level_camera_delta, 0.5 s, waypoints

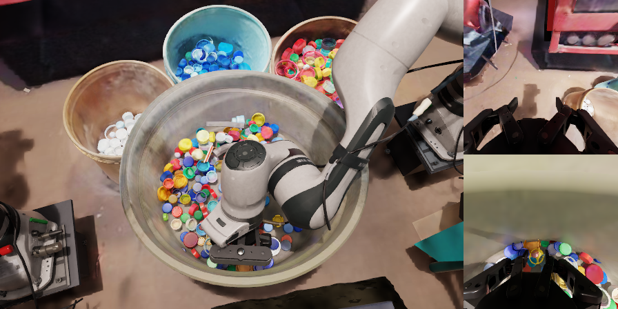R 16 818 95, -2 93 -37, -100 0 5, 43. L -726 505 467, -17 88 44, 95 3 31, 89. Camera 1101, 0 91 41, 100 0 0

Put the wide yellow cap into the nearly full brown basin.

R500507500500500500470 L500500500500500500501
